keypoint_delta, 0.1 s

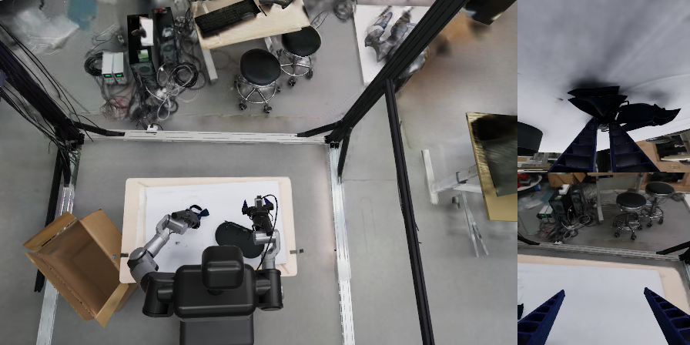R 207 1911 445, -16 55 82, 98 1 19, 103. L -96 2119 385, 37 88 29, -62 0 79, 16. Camera 2152, 11 95 30, 99 -12 0

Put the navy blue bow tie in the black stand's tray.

L499491500510501486490501511
